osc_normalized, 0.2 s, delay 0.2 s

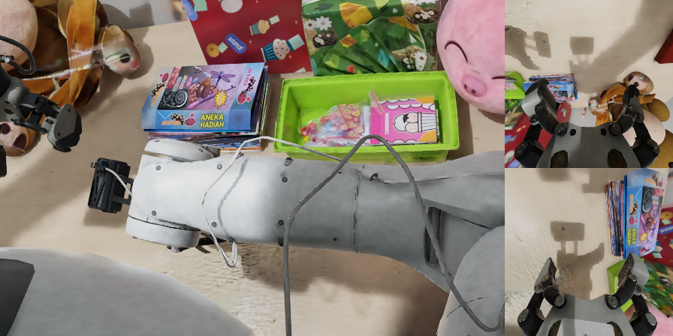R 403 107 83, 51 32 -80, 86 -17 48, 119. L 416 311 190, 1 0 -100, 0 100 0, 120. Camera 4 -212 741, 53 28 -80, 16 -96 -24

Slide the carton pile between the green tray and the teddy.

[-0.021, -0.011, 0.012, 0.000, 0.000, 0.000, -1.00, -0.006, -0.001, 0.029, 0.000, 0.000, 0.000, -1.00]
